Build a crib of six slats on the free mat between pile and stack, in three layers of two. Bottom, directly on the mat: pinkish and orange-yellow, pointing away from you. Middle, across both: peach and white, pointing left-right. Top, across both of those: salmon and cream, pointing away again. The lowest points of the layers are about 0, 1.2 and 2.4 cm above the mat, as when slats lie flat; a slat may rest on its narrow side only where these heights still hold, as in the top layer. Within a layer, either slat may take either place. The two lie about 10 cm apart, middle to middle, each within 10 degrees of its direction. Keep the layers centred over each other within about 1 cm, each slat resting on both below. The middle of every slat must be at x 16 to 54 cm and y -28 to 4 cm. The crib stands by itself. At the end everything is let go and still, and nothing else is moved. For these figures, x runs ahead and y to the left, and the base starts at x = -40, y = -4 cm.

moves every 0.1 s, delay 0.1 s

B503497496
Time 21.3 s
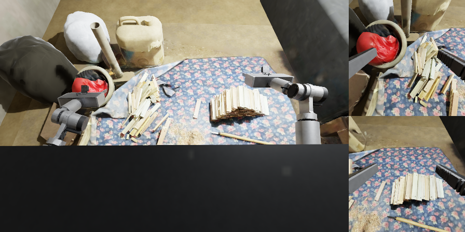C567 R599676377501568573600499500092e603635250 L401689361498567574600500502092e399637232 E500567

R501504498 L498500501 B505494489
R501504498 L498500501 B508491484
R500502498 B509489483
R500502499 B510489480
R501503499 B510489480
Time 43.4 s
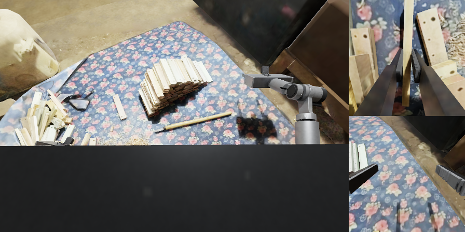C567 R595670380500568573600500500092e599628253 L383704293505597526598501479011e347605215 E500567

L500482500
L500482499
L500490499
L500498500
hold
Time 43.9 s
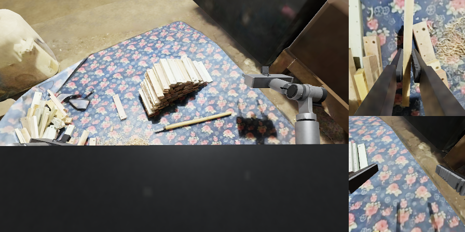C567 R595670380500568573600500500092e599628253 L384697294506596526598500479011e345603215 E500567

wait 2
L502500506
L504499512
L509496529
L513495542
L516495551501495495490
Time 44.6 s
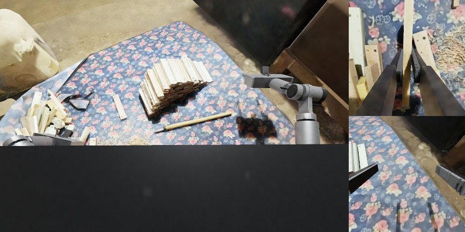C567 R595670380500568573600500500092e599628253 L385696301505597525598501479011e346606222 E500567

L518496553501491490490
L518498551503484482490
L517499547504478475490
L516501543503476473490
L516502542502475473490
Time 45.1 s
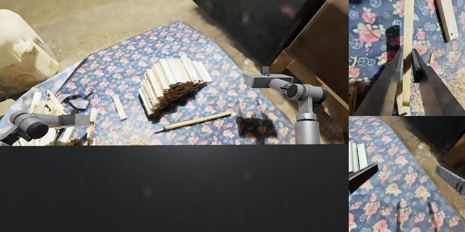C567 R595670380500568573600500500092e599628253 L394696326525591532596472505011e352613235 E500567

L515503541503478476490
L513505537503480478490
L508512523501487486490
L504517511501494494490
L502515505501498498490
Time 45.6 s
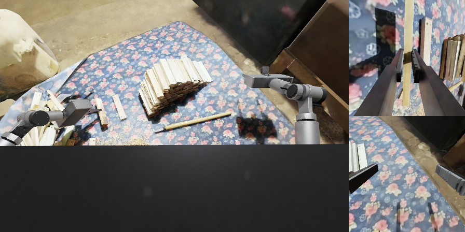C567 R595670380500568573600500500092e599628253 L399701343542577547573440532011e360618239 E500567

L501512502
L500508501
L501506500
L501503500500500499518
L500501501500500500518
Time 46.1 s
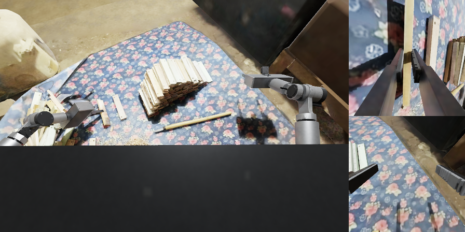C567 R595670380500568573600500500092e599628253 L399705343542577548572439533012e362619240 E500567

L500501500500500500514
hold
hold
hold
hold
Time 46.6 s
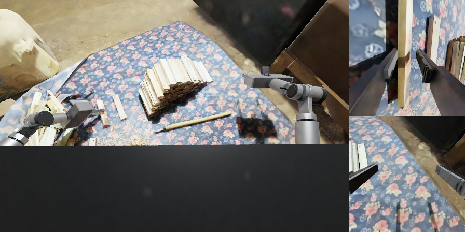C567 R595670380500568573600500500092e599628253 L400706343543576548572439533028e362619240 E500567

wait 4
L496498498
L492495497
L493489497499501502500
L493484496498502505500
L495478491497505511506
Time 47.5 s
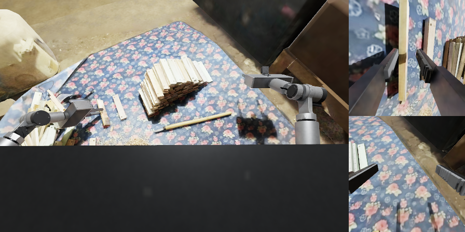C567 R595670380500568573600500500092e599628253 L399702343542577548573440533028e360618239 E500567

L497475484496507515506
L496485465496508517508
L495496447495508519505
L495503436494509521508
L495502435494510521506
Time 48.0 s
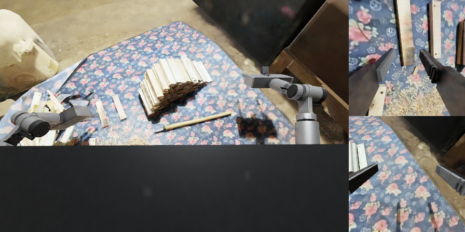C567 R595670380500568573600500500092e599628253 L396693326523590537591467526039e358617231 E500567

L495502438494509520507
L496502442494508518505
L498501460496505513500
L498501476498503508500
L499501489499502503500
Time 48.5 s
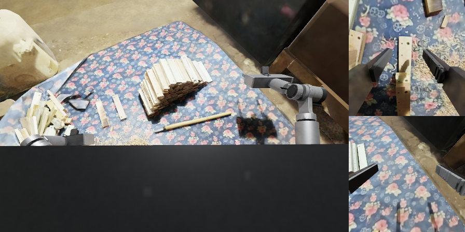C567 R595670380500568573600500500092e599628253 L394694299498596526599499514048e360617218 E500567

L500501496
hold
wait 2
L500509499
L501518497500498500500
L501529497
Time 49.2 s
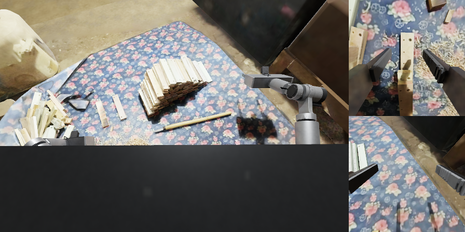C567 R595670380500568573600500500092e599628253 L394696297496597526599500514048e361617217 E500567

L501537498
L501528499
L501516500
L500507501500500500460
L500502500500500500460
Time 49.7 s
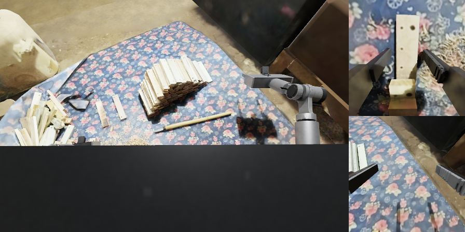C567 R595670380500568573600500500092e599628253 L394710295496597525599500514043e365619215 E500567

L500500500500500500462
L500500501500500500471
L500500501500500500471
L500500500500500500471
L501495500505500501490
L503490499510501501490
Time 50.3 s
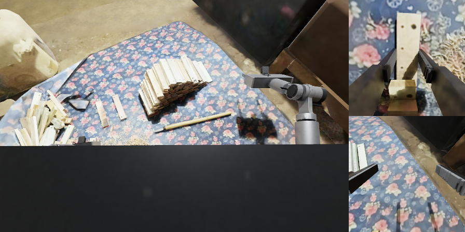C567 R595670380500568573600500500092e599628253 L394709296496596527599500514030e365619214 E500567

L505487498514503502490
L505486499516503502490
L505490511510503501490
L504494522503503501490
L503497533501503501490
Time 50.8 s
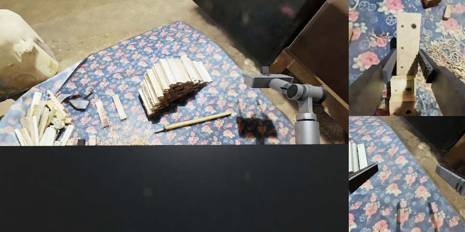C567 R595670380500568573600500500092e599628253 L397703298495589546599500510030e368617203 E500567

L503499538
L503499539501502500490
L503498539501503499490
L502497534492502499490
L500495531484501499490
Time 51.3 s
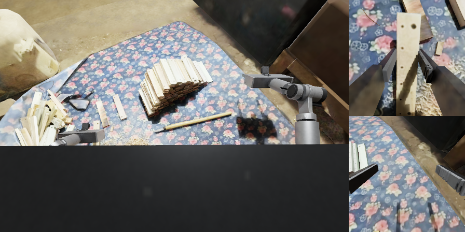C567 R595670380500568573600500500092e599628253 L399703317498590544600500506030e367621221 E500567

L500494525486501499490
L500495517489500500490
L500497508494500500490
L501497505
hold
